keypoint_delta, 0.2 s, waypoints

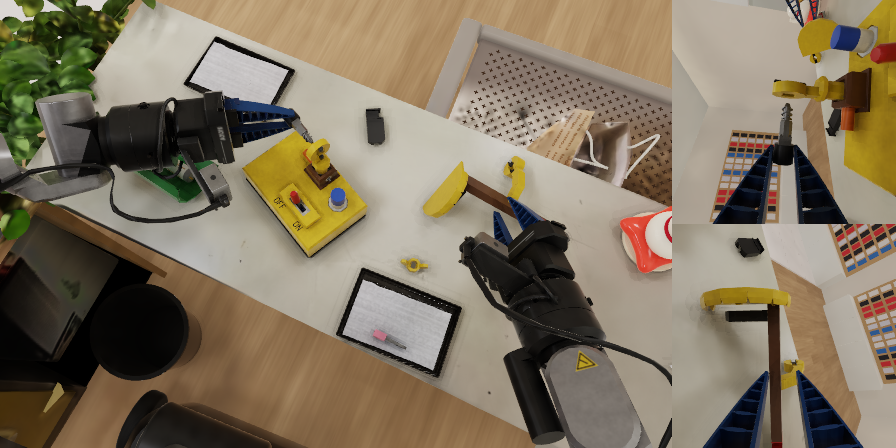R 245 686 225, -9 47 88, 46 -76 45, 27. L -71 633 344, 98 7 16, -5 99 -15, 20. Camera 758, 0 96 29, 100 0 0

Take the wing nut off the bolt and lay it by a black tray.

R500500500502497502498503498 L507500492501481502499519496
